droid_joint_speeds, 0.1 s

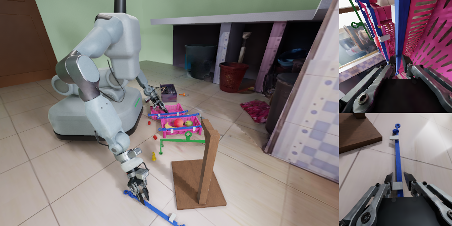R joints -74 25 -29 69 91 22 26, 207 -676 25, 44 -51 -74, -48 -83 28, 31. L joints 82 -53 12 -83 93 6 -17, 283 80 63, 65 -59 -47, -11 54 -83, 16. Camera 328 -1060 712, -2 87 -49, 100 3 0

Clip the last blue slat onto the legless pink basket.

[0.05, 0.07, 0.00, -0.14, -0.02, -0.03, -0.05, 0.70, -0.01, -0.01, 0.00, 0.02, 0.00, 0.00, -0.01, 1.00]
